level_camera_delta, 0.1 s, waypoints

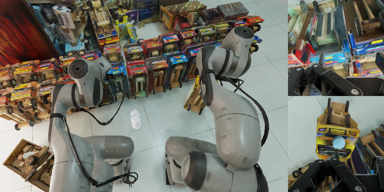R 355 730 519, 2 99 14, -97 -1 23, 50. L -219 742 516, 1 87 49, -100 -1 2, 87. Camera 1142, 0 88 48, 100 0 0

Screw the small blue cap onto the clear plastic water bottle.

R511496503493504502501
